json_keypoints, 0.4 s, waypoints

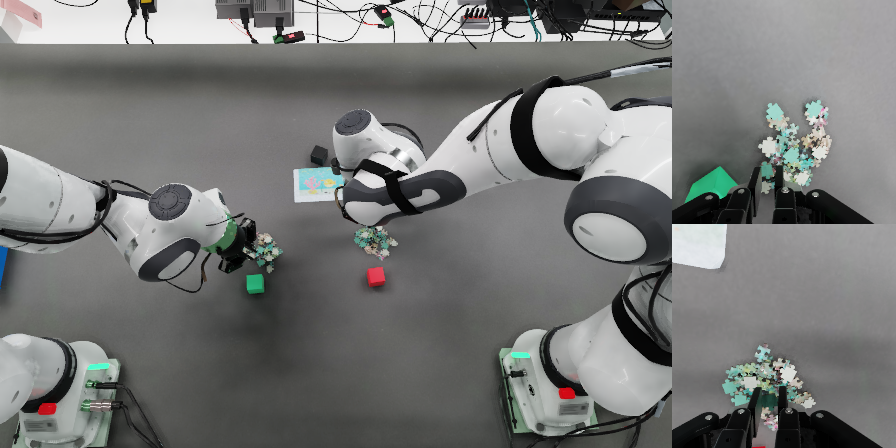R 340 -147 60, -13 -19 -97, 22 -96 15, 18. L 264 153 58, 8 -21 -97, 88 -45 17, 16. Camera -80 -29 1024, 40 -3 -92, -3 -100 2
{"right": {"points": [356.4, -124.6, 176.4, 336.1, -128.7, 56.7, 344.5, -165.2, 62.5]}, "left": {"points": [253.5, 178.0, 175.1, 279.3, 145.0, 61.2, 247.8, 161.0, 55.1]}}

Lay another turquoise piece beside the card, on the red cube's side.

{"right": {"points": [351.7, -128.7, 175.8, 330.6, -131.2, 56.1, 339.1, -168.3, 61.6]}, "left": {"points": [252.3, 176.4, 175.6, 277.3, 143.7, 61.5, 246.5, 159.1, 55.7]}}
